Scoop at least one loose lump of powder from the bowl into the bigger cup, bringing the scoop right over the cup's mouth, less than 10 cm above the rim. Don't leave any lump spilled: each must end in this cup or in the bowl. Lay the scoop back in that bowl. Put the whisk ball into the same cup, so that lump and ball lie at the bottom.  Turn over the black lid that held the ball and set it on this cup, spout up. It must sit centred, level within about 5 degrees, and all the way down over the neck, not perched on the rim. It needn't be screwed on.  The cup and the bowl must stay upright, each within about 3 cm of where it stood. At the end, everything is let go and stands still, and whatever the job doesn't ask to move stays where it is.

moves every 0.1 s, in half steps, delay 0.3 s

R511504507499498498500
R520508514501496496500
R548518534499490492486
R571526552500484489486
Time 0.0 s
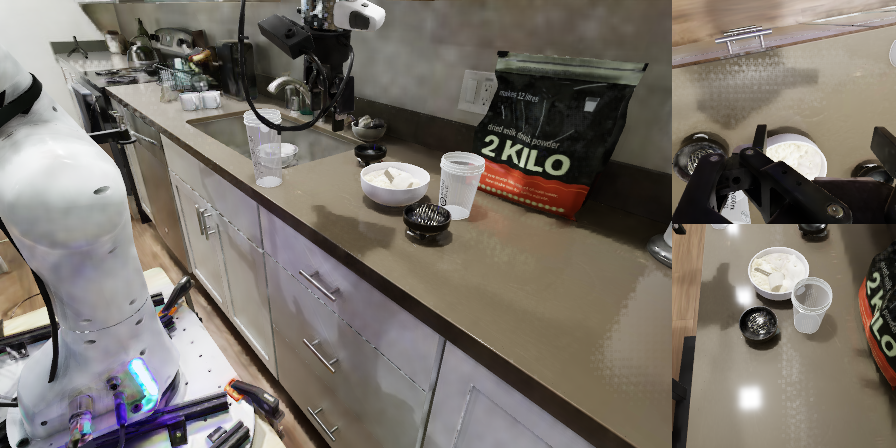C531 R495549431496598520452481586088e410459341

R601536571499478485473
R625544586496474482484
R639548595495472480471
R646552602495472480480
R637546596495474480478
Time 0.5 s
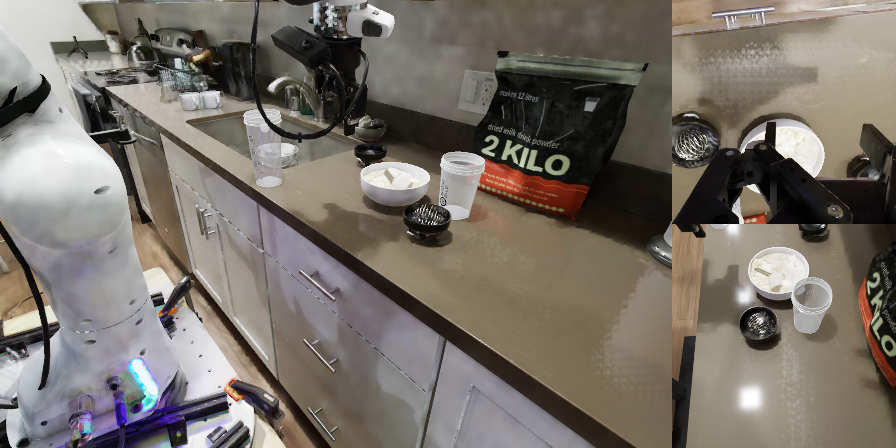C531 R503552437500598521445482582069e416459346

R626542587494476483488
R600528569495480487486
R578518553496484489495
R552506535497490491500
R535496522497494492500
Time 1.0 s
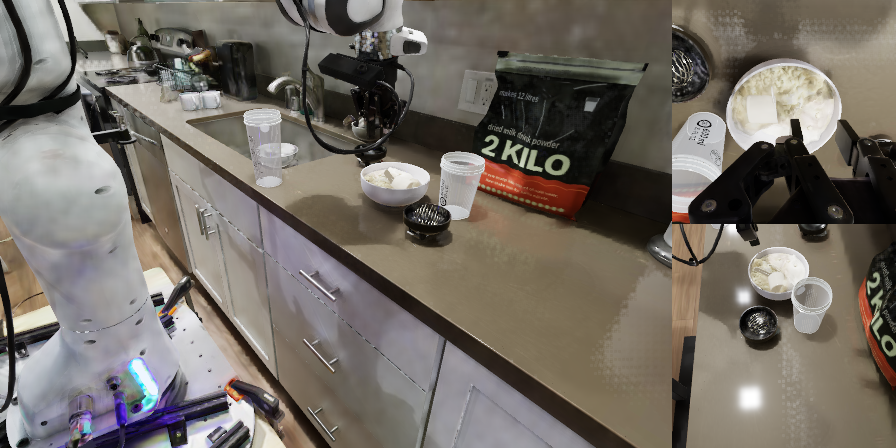C531 R524562452507598520432490573034e434460362

R523492511498496494500
R517490507499496496500
R515492505
R514494504
R511496502
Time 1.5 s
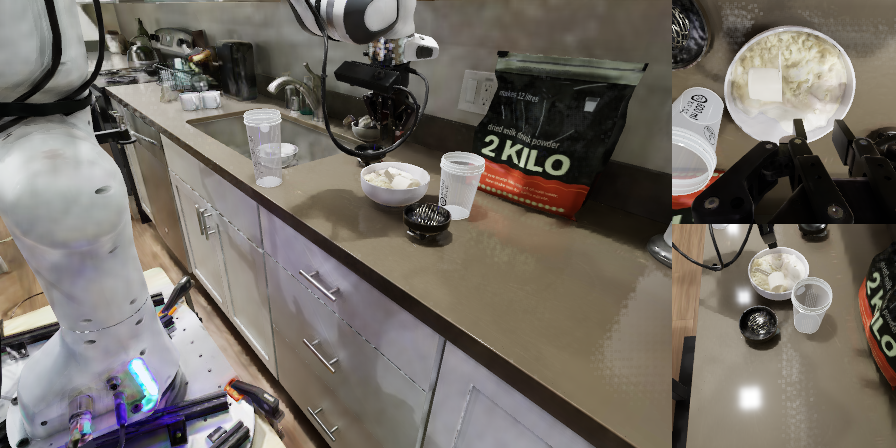C531 R530564457509598519429493570030e441463368

R509500501
R506500498
R501502497
R501500496
hold
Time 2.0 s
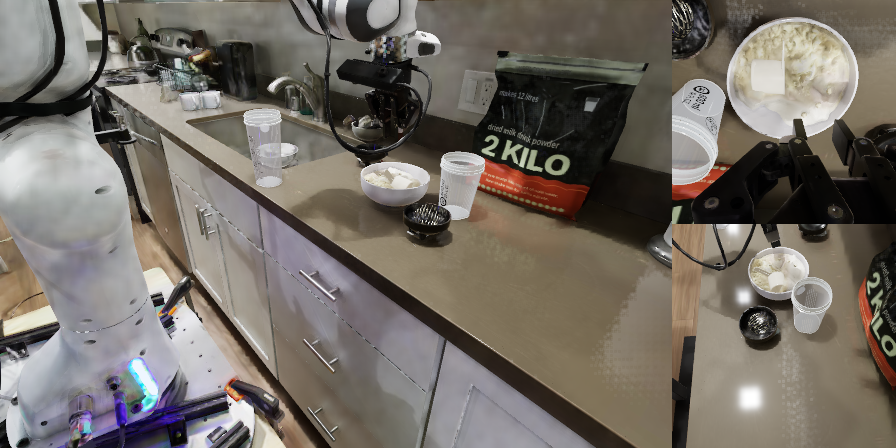C531 R532563458511598519428494569030e441463369

hold
hold
hold
hold
R495508491
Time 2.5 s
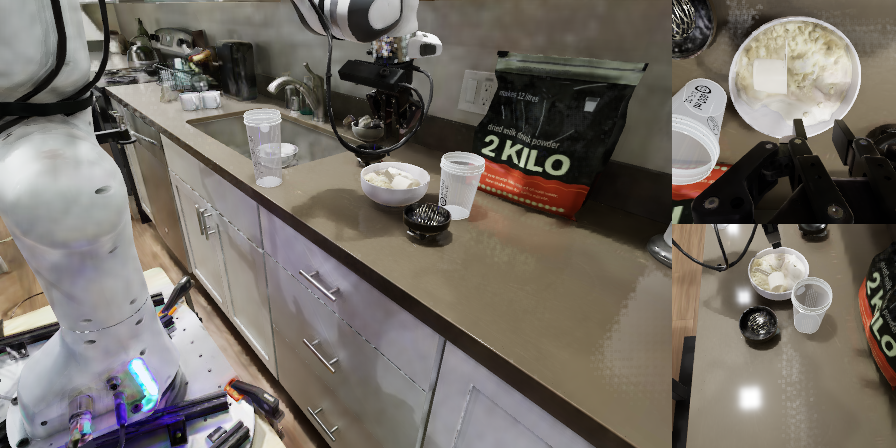C531 R533563458510598519428494569030e442463369

R493518481
R487544458502502499500
R480566437
R479580433
R478580438504504499500
R482568460506504498500
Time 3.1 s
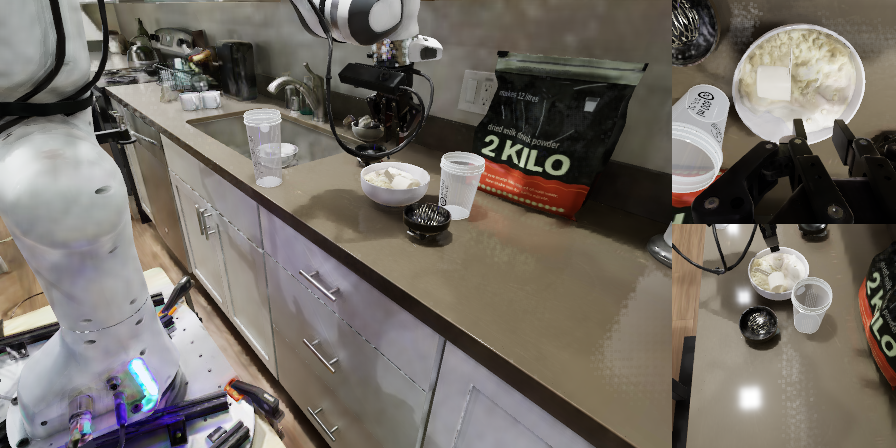C531 R532566455510598518428495569030e442463369

R486558479508504497500
R490542495508504497500
R494534502508504499500
R496522506508504499500
R498514505508502499500
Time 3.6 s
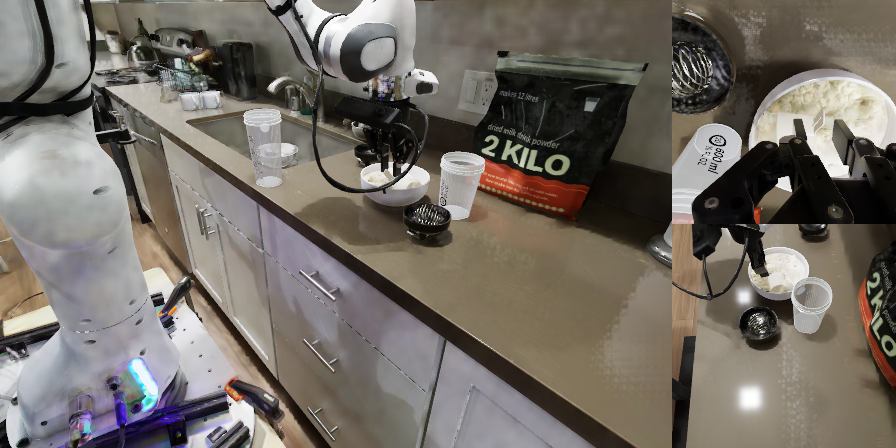C531 R531580447510598516428496569030e443463368

R496508506508502499500
R496504506508502499500
R496504506508504497470
R495504504508504497470
R494504502506502500473
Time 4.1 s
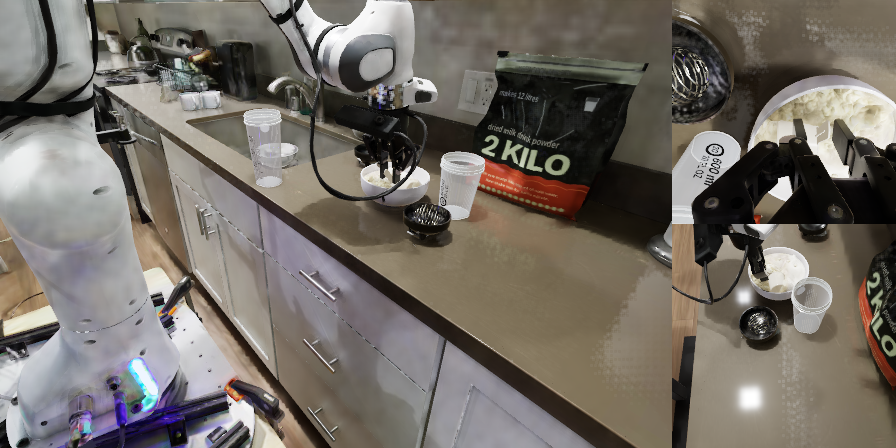C531 R531583447510598516428496569030e444464369

R494502500504502501483
R496500499502500499493
R497498497
R497498497
R497498497
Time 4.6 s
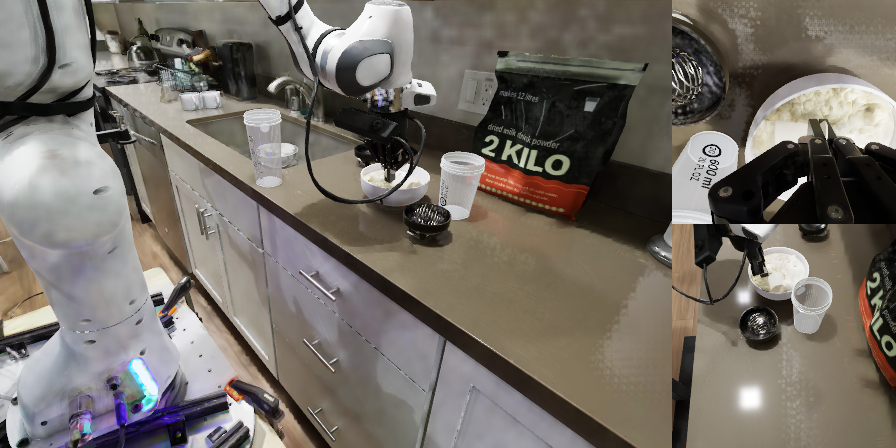C531 R531584447511598519429494570003e444464369

R497498497
hold
hold
hold
R502490499
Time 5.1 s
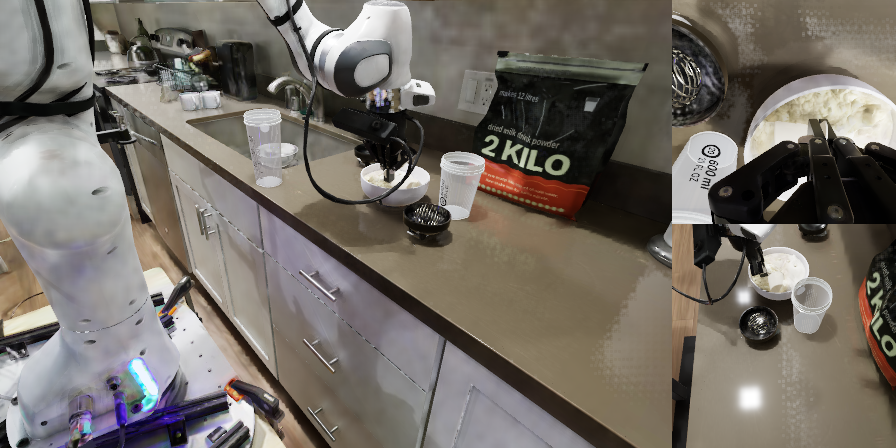C531 R530584447511597519429494570003e443464369

R502480499
R502462499
R500446500
R499444498
R499446498
R496462508495506504497
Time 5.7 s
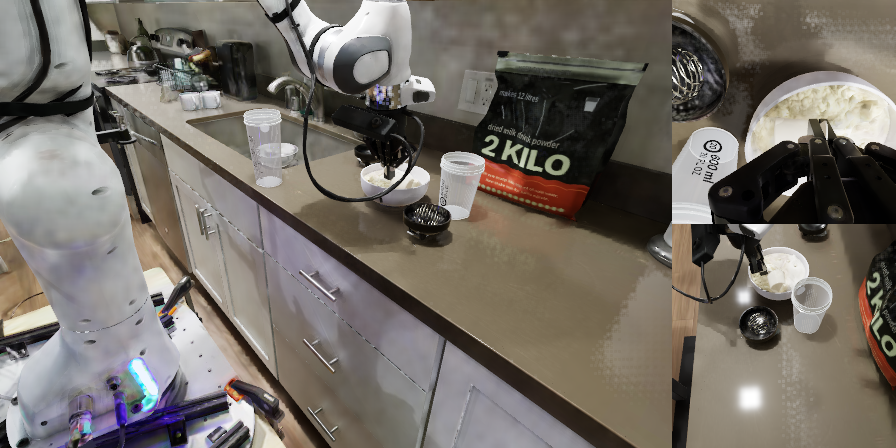C531 R530581447512597520429494570003e442463368

R494476519492512503497
R485490543490526501497
R477500563487538500497
R474508571487540500497
R479516573487538500497
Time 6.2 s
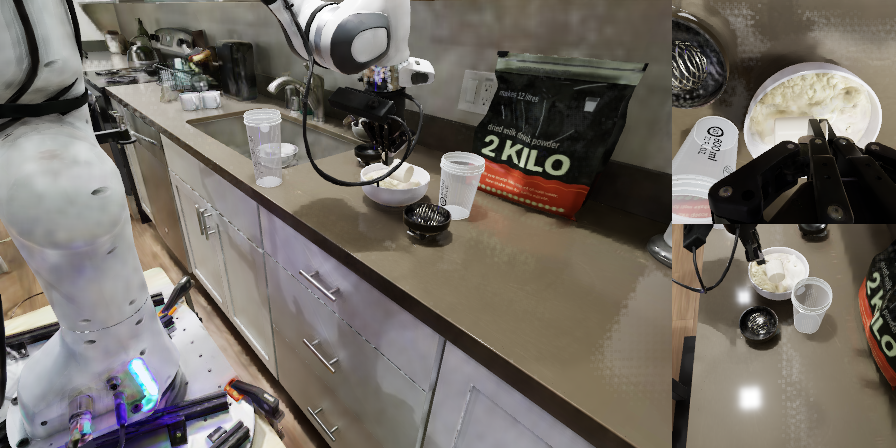C531 R528574448512597520431494572003e439462365

R493522553490528501497
R506524536492520501497
R517518519494514500497
R518512510493510498497
R518506509493506498497
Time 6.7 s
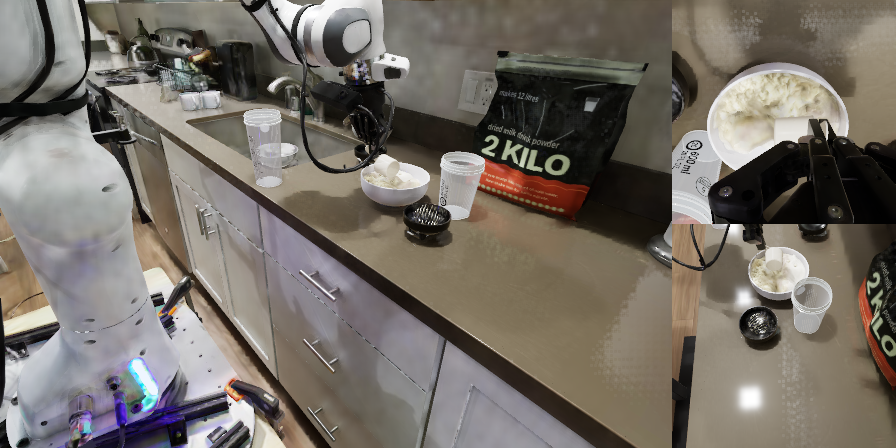C531 R521574459515598514446496584003e439463369

R518504509493504498497
R516502509495504498497
R516504509495504498497
R513504508496504499497
R508504506
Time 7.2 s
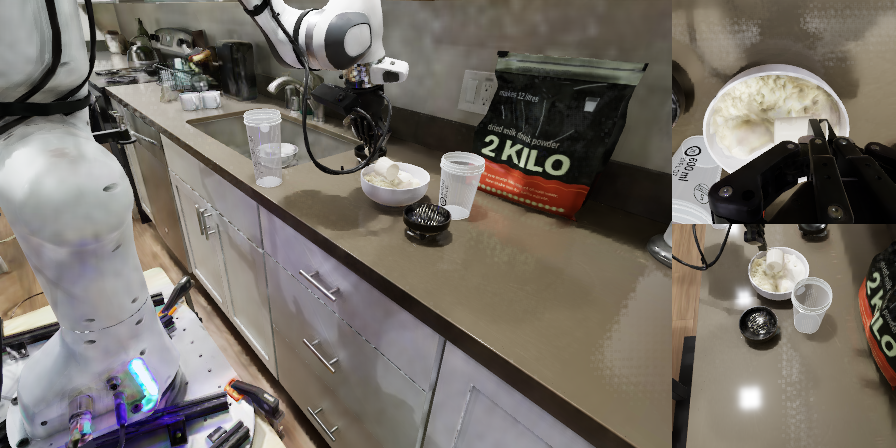C531 R522576459515598513449497586003e440463370

R506502504
hold
hold
hold
R497498497
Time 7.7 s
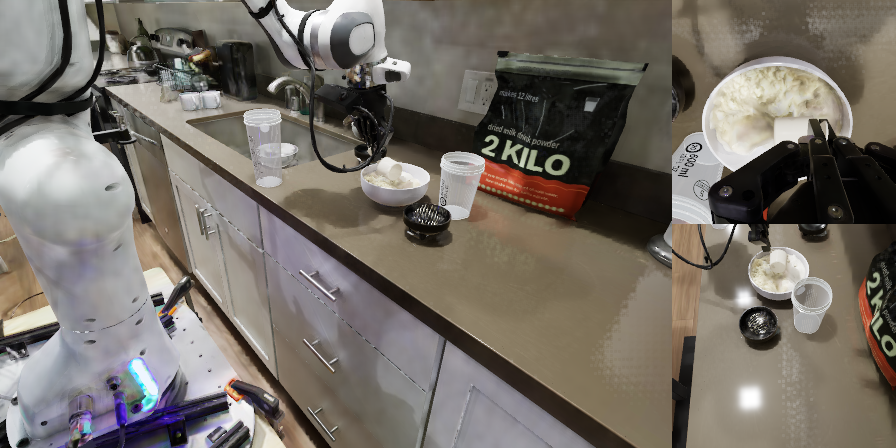C531 R524577461516598510450499587003e442464372

R497498497
R497498497
R497498497
R497498497
R497498497
R497498497
R497498497
R497498497
R497500497
R497500497
R497500497
R497502497
R497502497
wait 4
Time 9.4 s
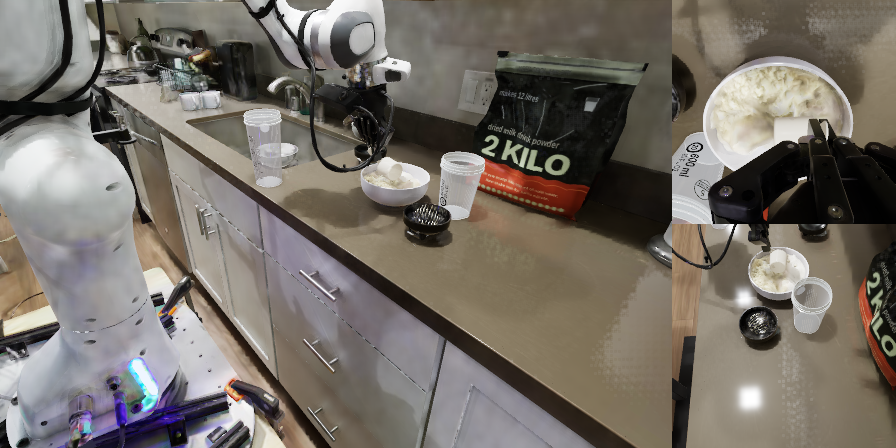C531 R523576460516598510450499587003e441464372

hold
R501506502
R501512502
R501516502
R503518503503498501497
R501514510
R498510520
R495508529
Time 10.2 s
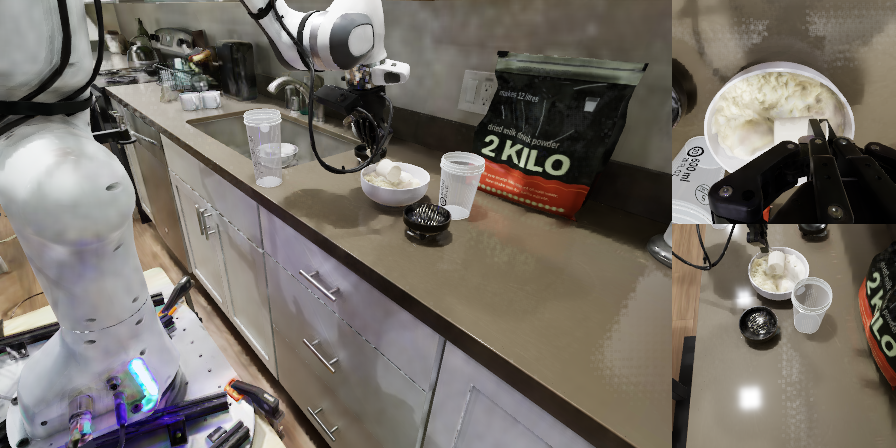C531 R523577460515598509450499587003e441464372

R492508537
R489508542
R489508546
R491508548
R495508546
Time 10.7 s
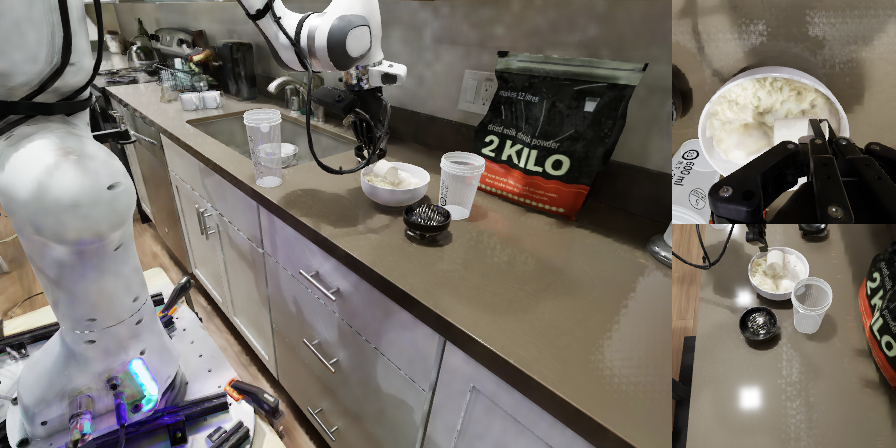C531 R521578461515598509449499586003e441464372

R501508544
R505508539
R509508533
R512508530
R512508528
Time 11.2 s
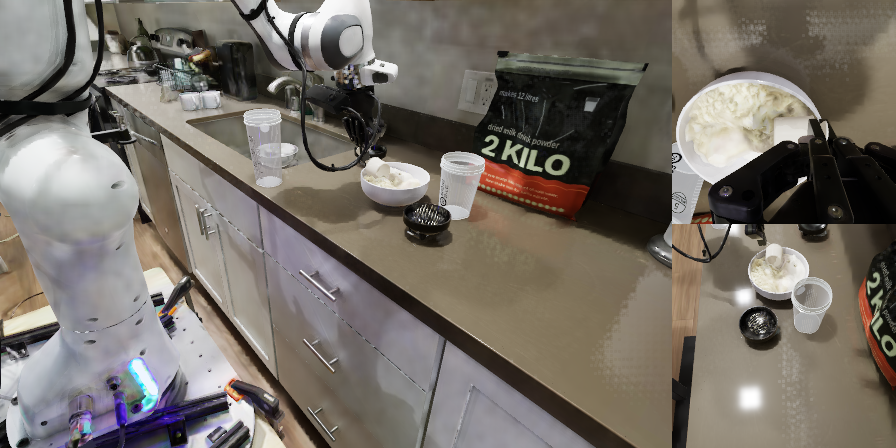C531 R517578465515598510449499586003e440464373

R510508528
R511508526507502502497
R510506524510502503497
R512504517516502509497
R512498511522502514497
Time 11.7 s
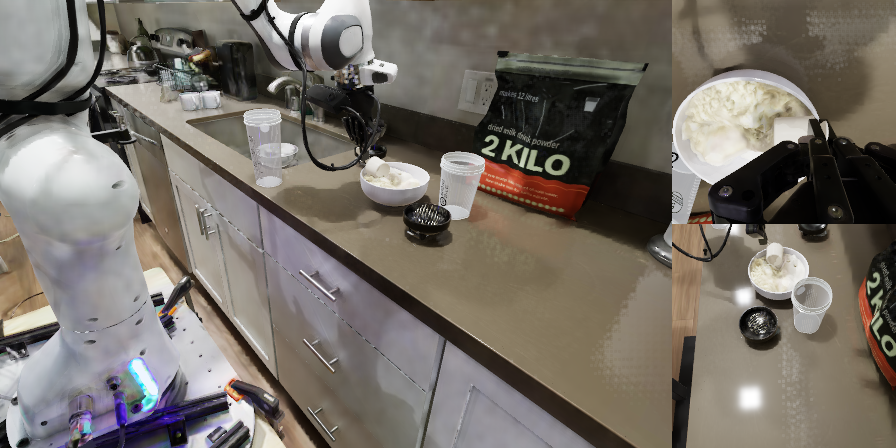C531 R517578466515598511449498586003e441464374

R512496504527500516497
R513494500529498517497
R511490494534498518497
R509486488536498519497
R507484483536498519497
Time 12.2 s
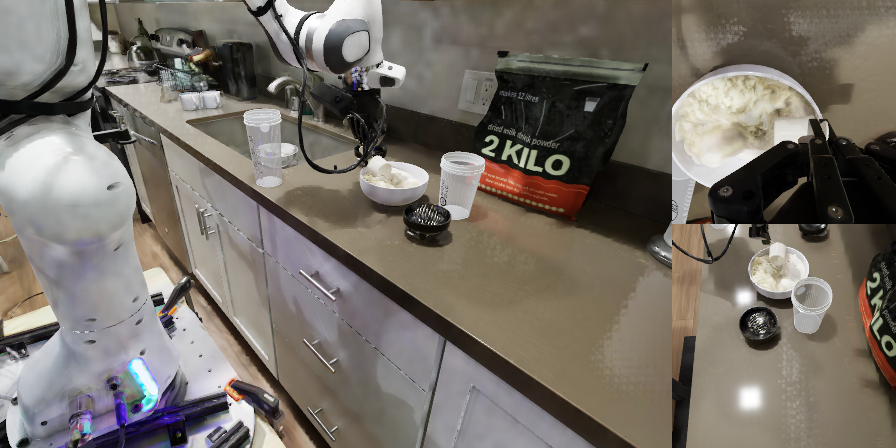C531 R519578467509598519451488586003e442465373

R507480478536500519497
R509474471531500515497
R510468467523498511497
R513464457513498506497
R515460452507498502497
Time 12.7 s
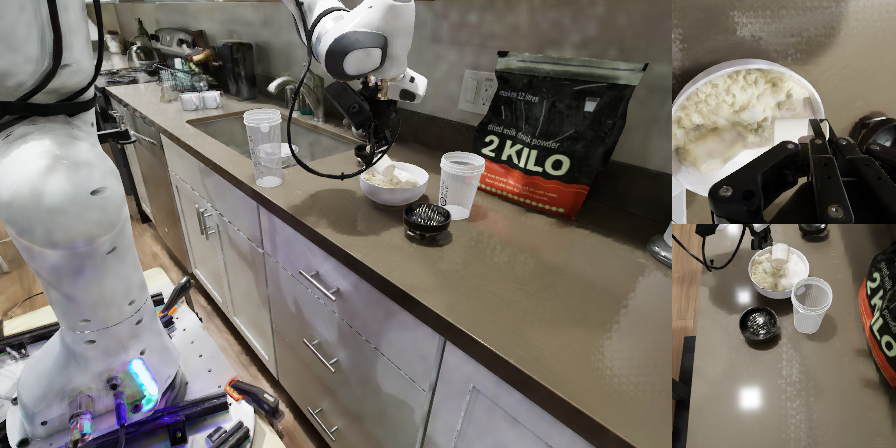C531 R522576465497592539455464582003e443464370

R518464447502498499497
R521468444497498497497
R512480456
R504490469
R497496480
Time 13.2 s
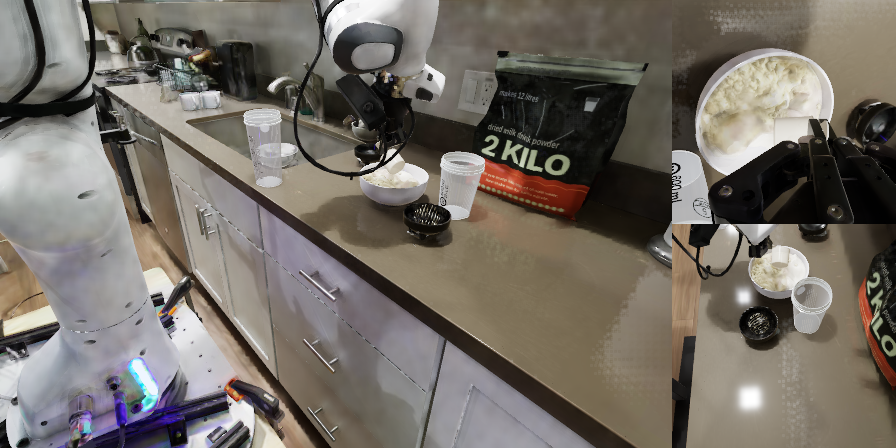C531 R527570458496590544456459580003e442463367

R495500485
R495500485
R495498487
R499496490
R500496494
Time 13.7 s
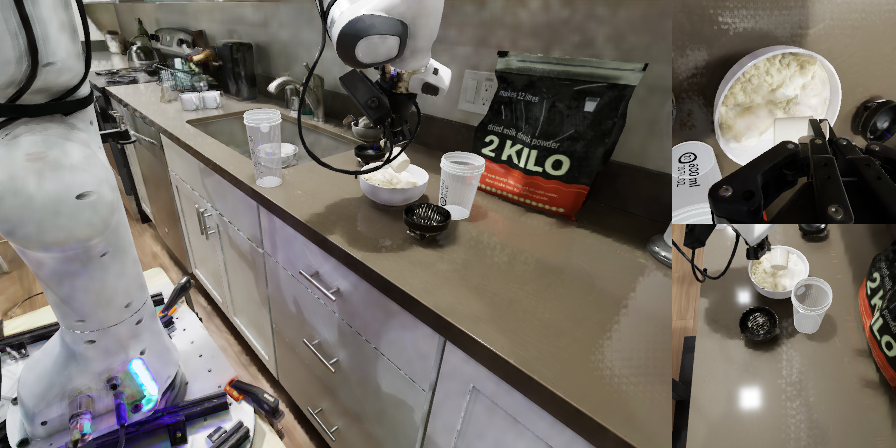C531 R528568455496590543455460580003e441462365

hold
hold
hold
hold
hold
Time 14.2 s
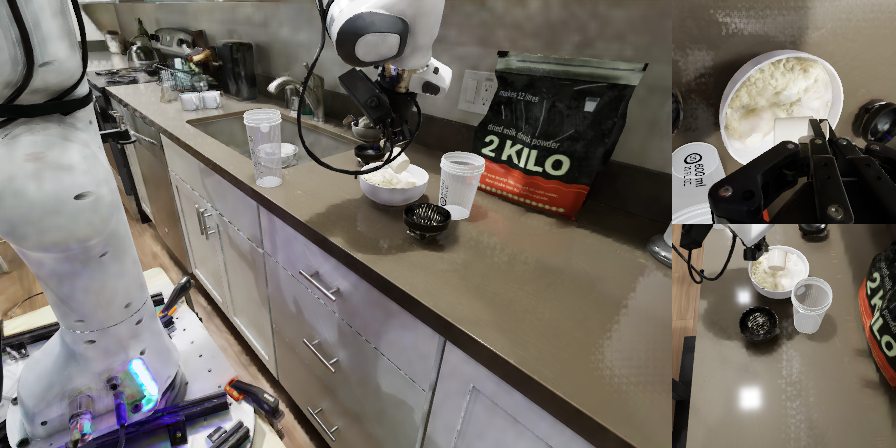C531 R528568453496590543455460580003e440462364

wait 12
R501504508494506500497
R500504513489512500497
R498508526478528497497
R499510540468540494497
R501510557463552490497
R502512567461558486497
R507516568464558483497
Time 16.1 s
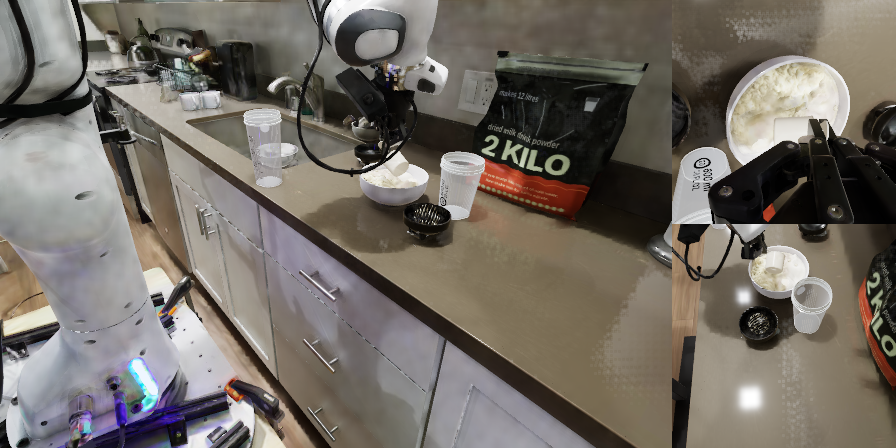C531 R527569453498594535460467585003e440462365

R509520562466556482497
R510526554476544487497
R514530546484534491497
R516528533492522494497
R516522522495514498497
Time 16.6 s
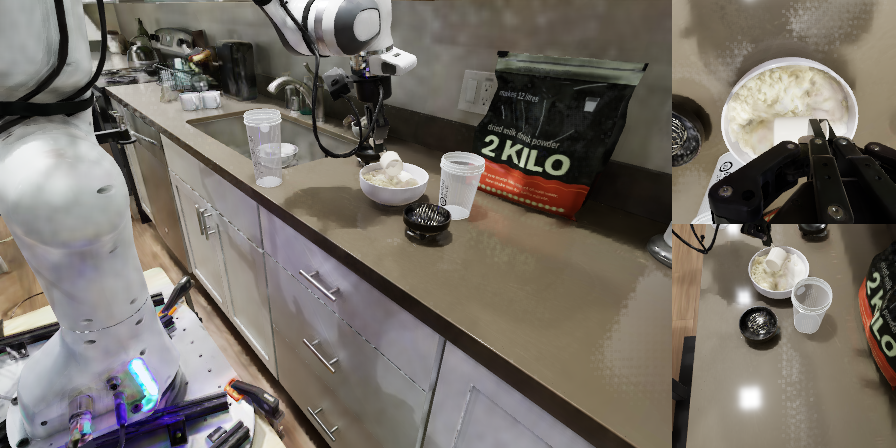C531 R525572461515598508487494599003e442464372

R513512514497508499497
R512504511497506499497
R508498510
R505496509
R503498509
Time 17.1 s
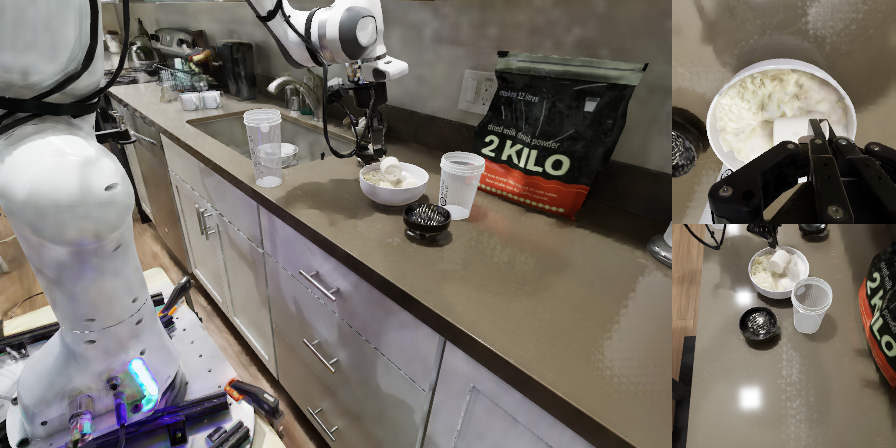C531 R526577466518598502497499600003e445467377

R503498509
R503500509
R503500508
R503502503
hold
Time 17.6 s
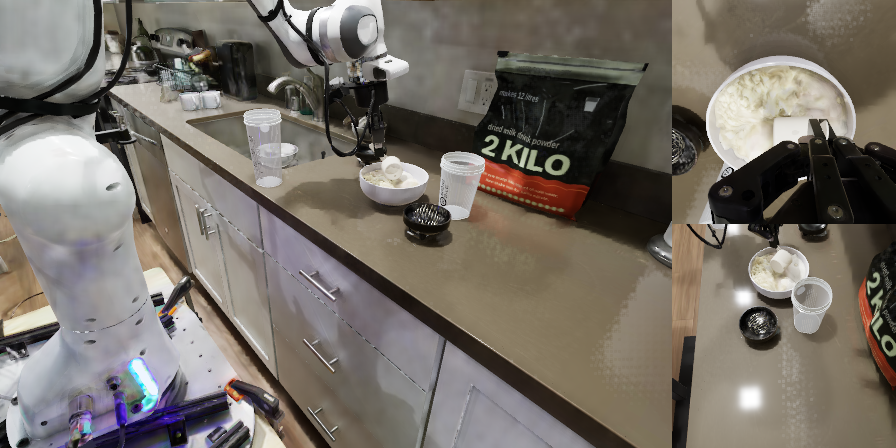C531 R526576466519598501499499600003e446467378

hold
hold
hold
hold
hold
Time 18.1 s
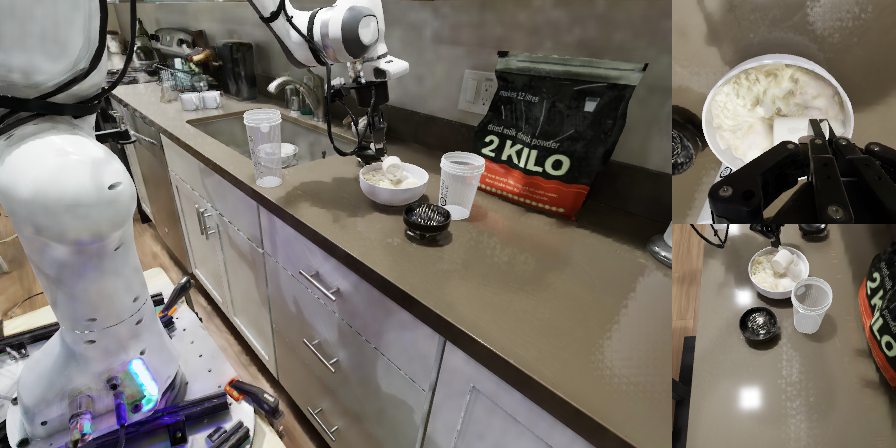C531 R527577467519598500499500600003e446468379

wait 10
R497504499
R496510499
R496514499503500501497
R496518499504500501497
R496516508
R497514516
R497512527
R498512537
R499512545
R503510550
R504510549
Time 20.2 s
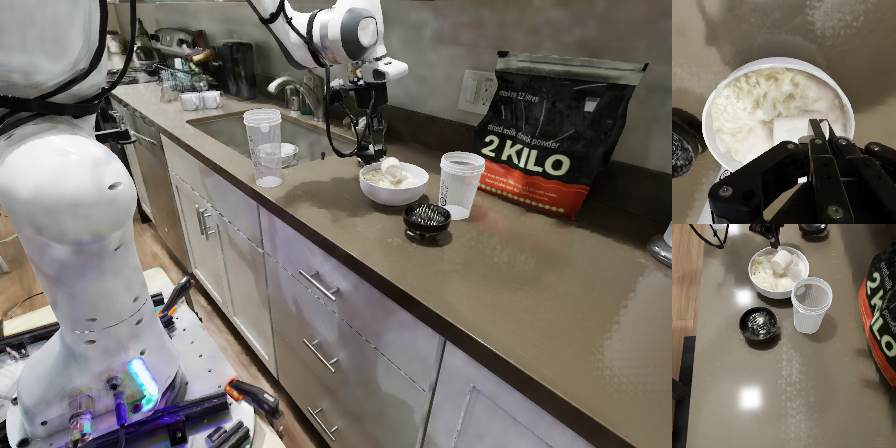C531 R526577467519598500499500600003e446468379

R508510546
R507510538
R507510532
R506508523
R505508520
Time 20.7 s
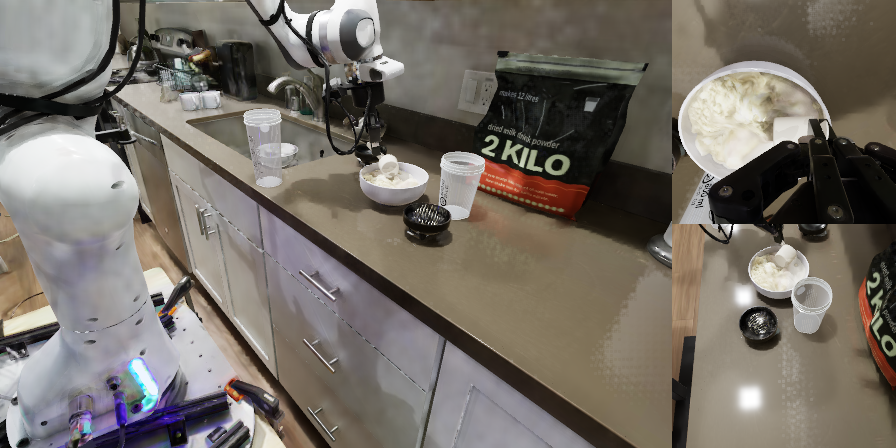C531 R525578473519598502499498600003e447470381

R503506516
R503506514
R502506512504502501497
R503506508509502501497
R503502501516502503497
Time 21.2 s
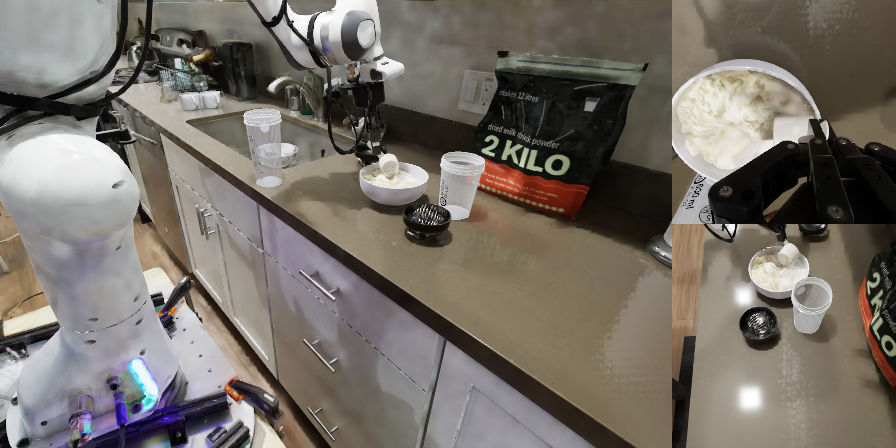C531 R526578475519598502499498600003e448471383

R502500495524500502497
R498498488531500504497
R493492479537498504497
R488486470541498503497
R486482465543498502497
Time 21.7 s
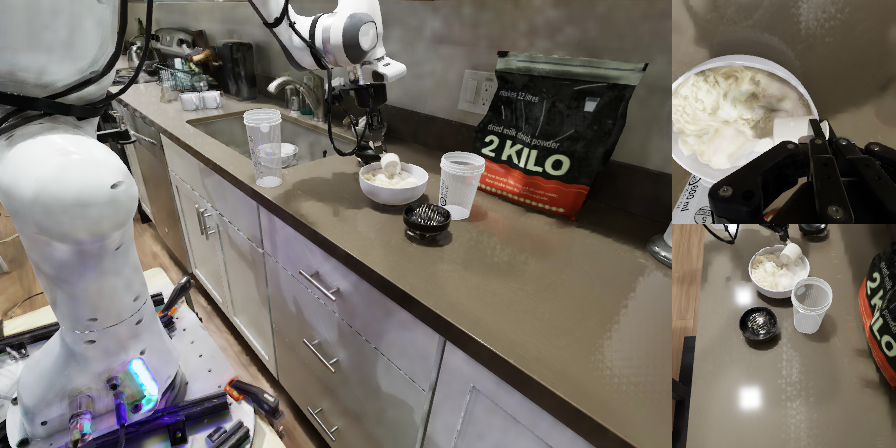C531 R527578477519598507500492600003e448470382

R484480461542498500497
R485478457542498500497
R487472450534500499497
R490466442527500497497
R493462432513500495497
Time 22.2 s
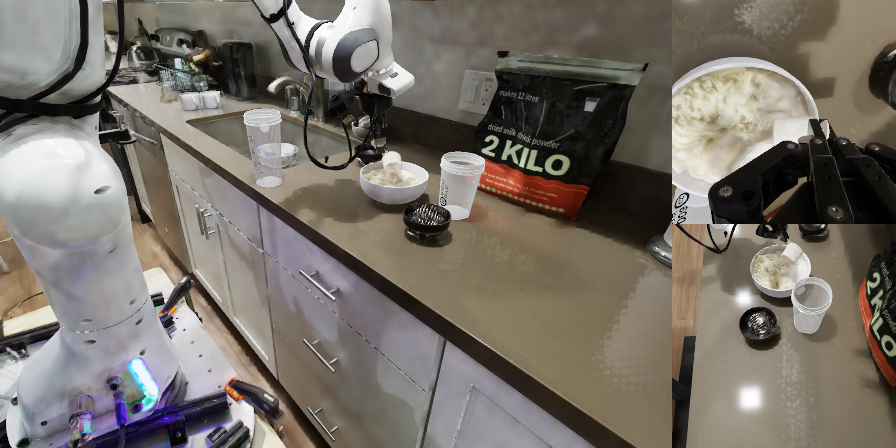C531 R527576475516594531500468595003e446467375

R495460424504500494497
R495464419498502494497
R492470416492502496497
R491480431493500498497
R492488446495500498497
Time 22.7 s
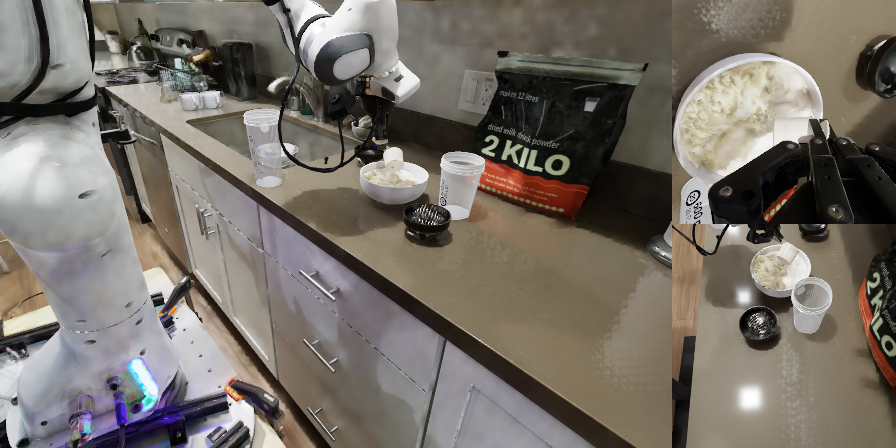C531 R528571468516589542500458591003e441463369

R494496460
R494500466
R496502470
R498500471
R500498475
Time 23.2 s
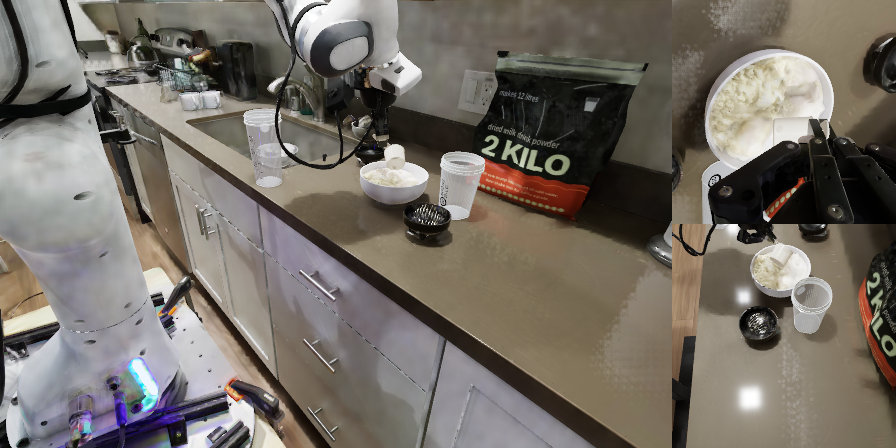C531 R527568462516590540500459591003e437461365

R500496481
R499496490
hold
hold
R501502504
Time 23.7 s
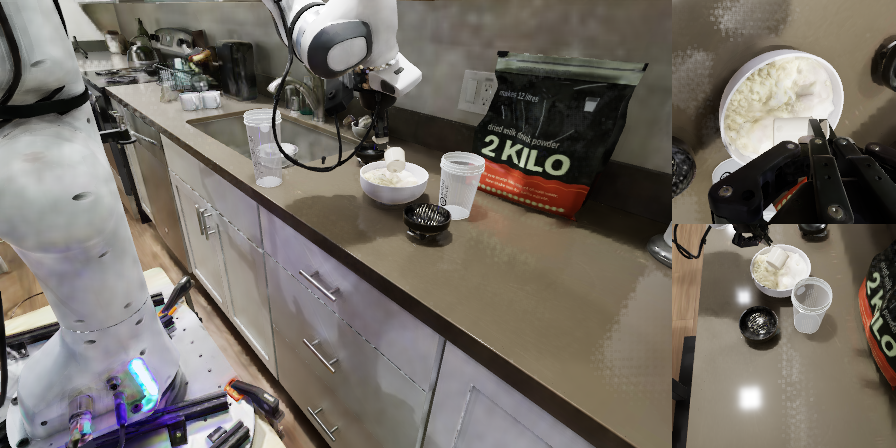C531 R527568458517590539500460592003e436461364

R502504506
R502502506
R504502505
R502502506
R502502506
R504502505
R504502505
R504502505
R504502505
R504502505
R502500506
R502498506
R502498506
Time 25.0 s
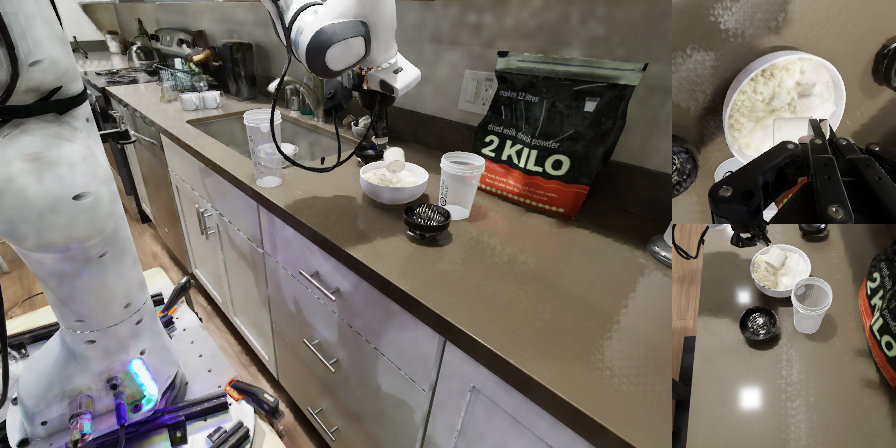C531 R526568458517590539500460592003e435461364

R501498504
hold
hold
hold
hold
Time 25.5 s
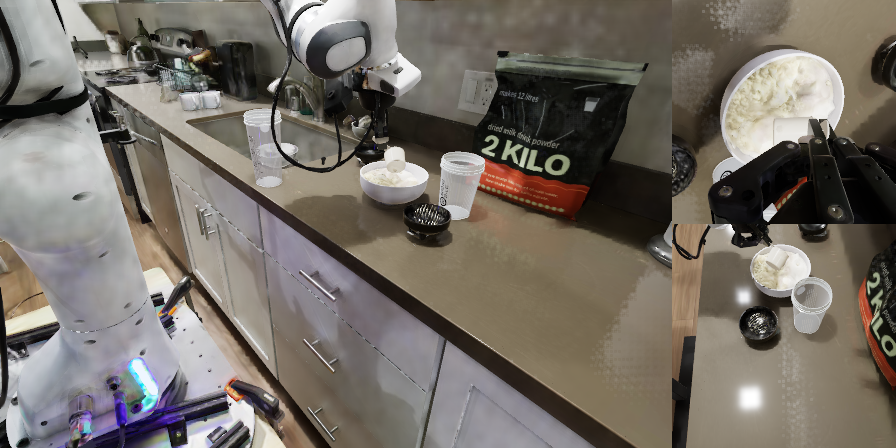C531 R527568458517590539500460592003e435461364

R488490502498498501497
R477480506496494499497
R447456512496486499497
R420434513494482500497
R386410514494476502497
R364392511494470500497
R348390508494468500497
R341396505491466499497
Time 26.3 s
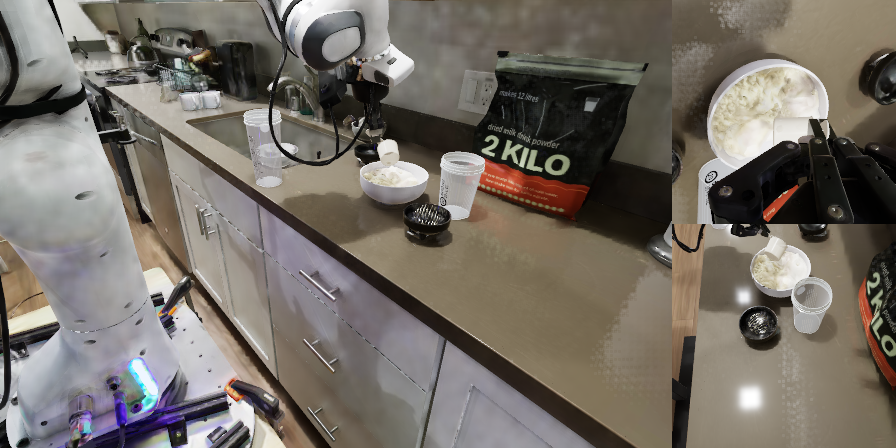C531 R521564462516591539492462592003e432460362

R338408504490464497497
R337418502490464495497
R339432505487464494497
R341440507485466493497
R348458513477472489497
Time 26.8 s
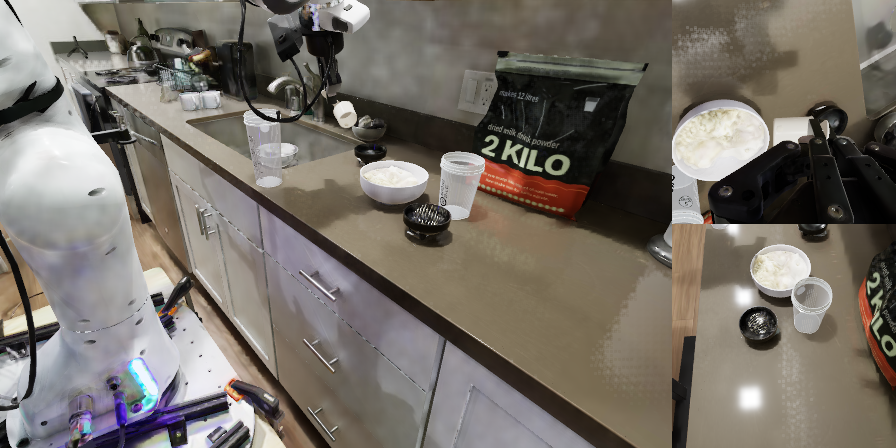C531 R494544470508592539472464589003e417458354

R353472517472478486497
R368490523464488483497
R384504526459494480497
R412514527453500474497
R435520531448504474497
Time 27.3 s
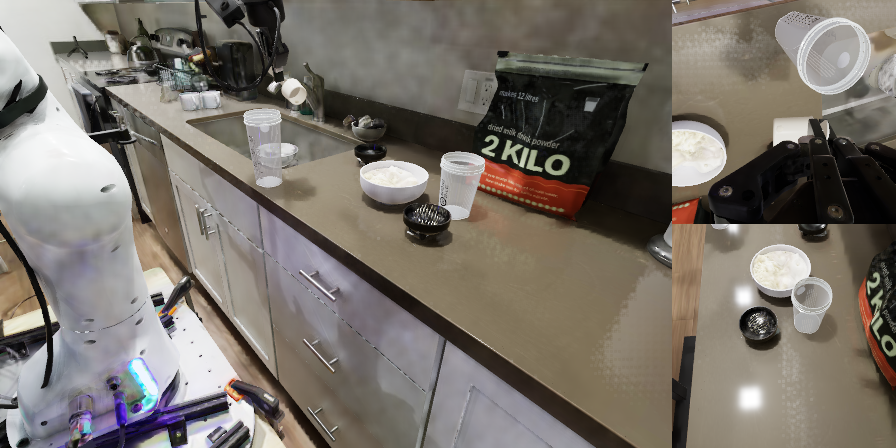C531 R464534475508595530451477584003e408459349

R463522534445506470497
R483522536443506471497
R492522539441506470497
R496522542440508472497
R492524543445508475497
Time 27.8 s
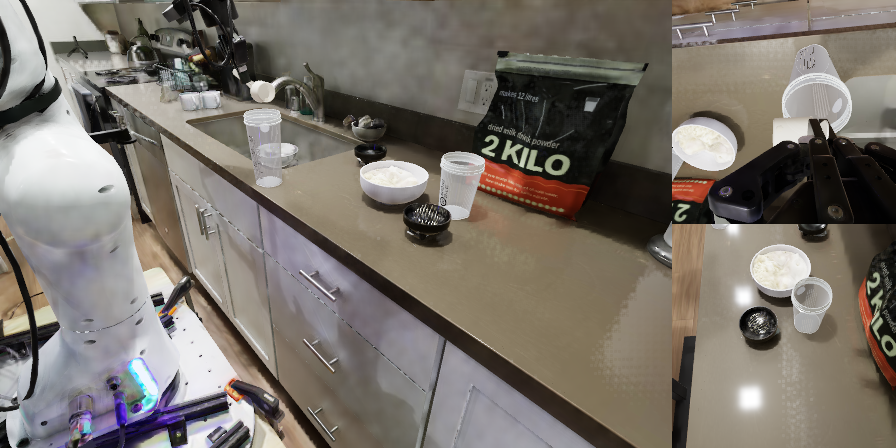C531 R447537479529596501448515584003e412460360

R485528541448508480497
R484524533459508485497
R484516522469508490497
R489504512481508494497
R493492505489506498497
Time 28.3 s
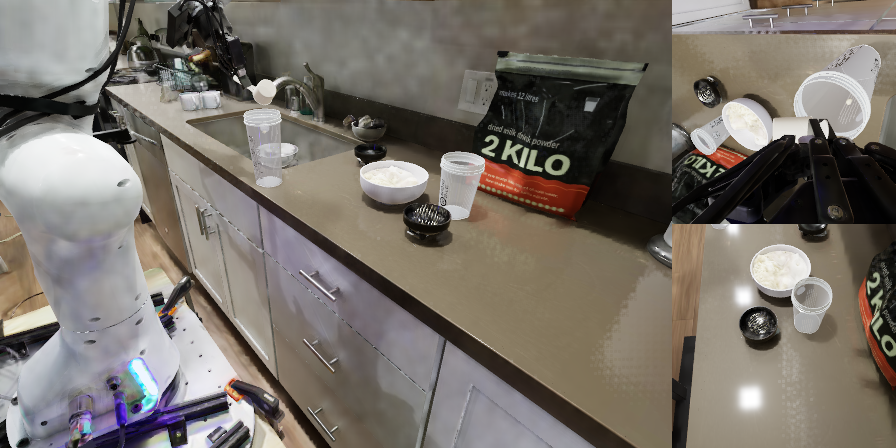C531 R446541484549582470457553573003e430468387

R495484498494504500497
R495482493
R495484491
R494486489
R495492491
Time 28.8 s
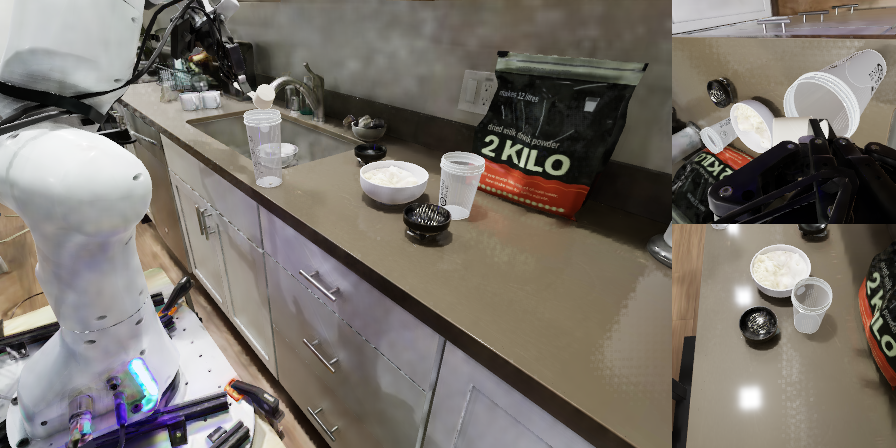C531 R445544487550577461460561569003e433477399

R495496493
R499500496
hold
hold
hold
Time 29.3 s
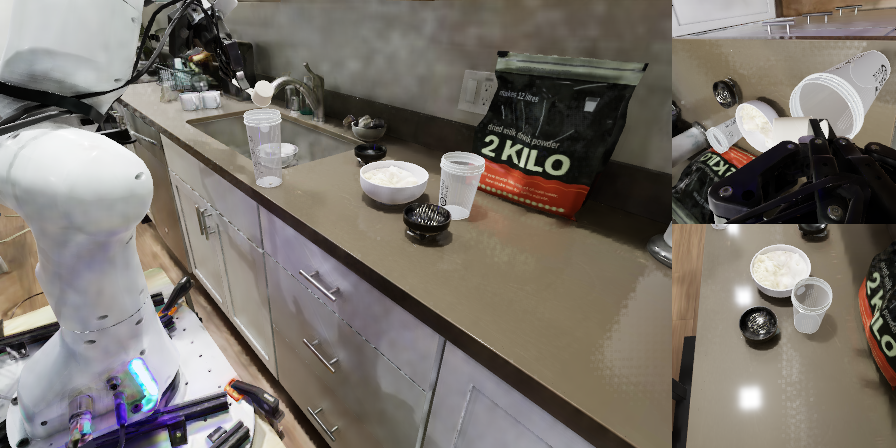C531 R445542486551576460461562568003e433477400

hold
hold
R497500499
R499492496504502505497
R500482494509502507497
